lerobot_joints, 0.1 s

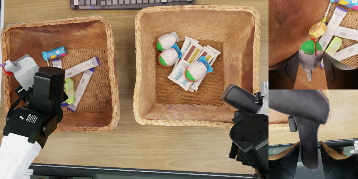R joints 35 72 81 -79 15 37, 205 -192 236, 40 -3 -92, -7 -100 0, 40. L joints -13 82 54 -41 -36 -37, 292 328 104, 39 51 -76, 58 -78 -23, 45. Camera 286 -11 855, 3 11 -99, 2 -99 -11
{"right_j1.pos": 35.0, "right_j2.pos": 71.8, "right_j3.pos": 81.2, "right_j4.pos": -78.8, "right_j5.pos": 15.0, "right_j6.pos": 37.3, "right_grip.pos": 48, "left_j1.pos": -13.0, "left_j2.pos": 81.7, "left_j3.pos": 53.7, "left_j4.pos": -40.9, "left_j5.pos": -36.1, "left_j6.pos": -37.4, "left_grip.pos": 55}

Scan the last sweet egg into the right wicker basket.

{"right_j1.pos": 35.0, "right_j2.pos": 71.8, "right_j3.pos": 81.2, "right_j4.pos": -78.8, "right_j5.pos": 15.0, "right_j6.pos": 37.3, "right_grip.pos": 0, "left_j1.pos": -13.7, "left_j2.pos": 80.1, "left_j3.pos": 55.9, "left_j4.pos": -42.2, "left_j5.pos": -35.5, "left_j6.pos": -37.2, "left_grip.pos": 47}
